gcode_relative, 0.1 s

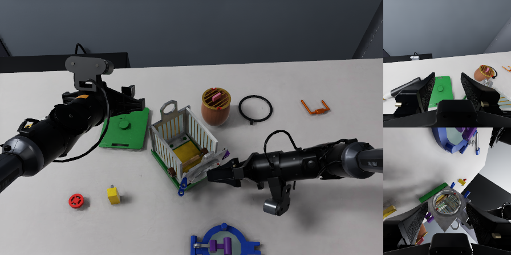R 325 -76 84, 20 83 -52, -46 55 70, 88. L 487 145 187, 84 -23 -49, -23 -97 6, 59. Camera -8 16 719, 59 -4 -81, -6 -100 0

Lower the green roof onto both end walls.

T1 G91 G1 X0.0 Y0.0 Z0.0 A0.0 B0.0 C0.0 S87.5
T2 G91 G1 X2.0 Y2.1 Z-13.2 A0.6 B1.1 C0.6 S59.6
